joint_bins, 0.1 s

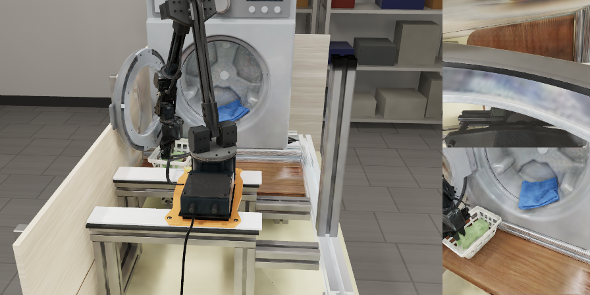R joints 34 16 43 1 28 130, 208 139 64, 2 1 -100, 99 -12 2, 9. Camera -897 -102 580, 91 9 -40, 9 -100 0

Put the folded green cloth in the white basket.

128 128 128 128 128 128 0
